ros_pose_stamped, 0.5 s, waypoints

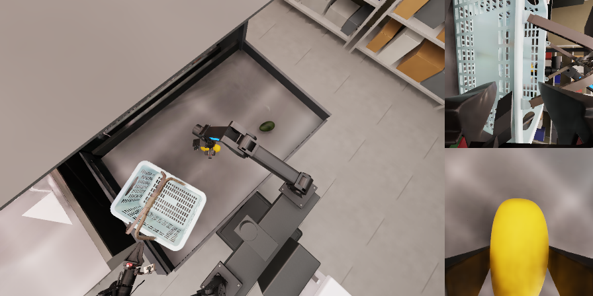R 441 -161 59, -7 7 -99, -64 76 10, 54. L 335 421 206, 51 -80 -33, 9 -33 94, 54. Camera 230 -29 1079, 16 -17 -97, -74 -68 0
right_pose: {position: {x: 0.4414, y: -0.1607, z: 0.0594}, orientation: {x: 0.342, y: -0.938, z: -0.047, w: 0.019}}
right_gripper: {position: 0.0539}
left_pose: {position: {x: 0.3352, y: 0.4205, z: 0.2062}, orientation: {x: 0.793, y: 0.189, z: 0.189, w: 0.547}}
left_gripper: {position: 0.0537}

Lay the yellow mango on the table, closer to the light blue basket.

right_pose: {position: {x: 0.4386, y: -0.1606, z: 0.0694}, orientation: {x: 0.343, y: -0.938, z: -0.048, w: 0.025}}
right_gripper: {position: 0.0387}
left_pose: {position: {x: 0.3348, y: 0.4200, z: 0.2056}, orientation: {x: 0.794, y: 0.189, z: 0.188, w: 0.546}}
left_gripper: {position: 0.0529}
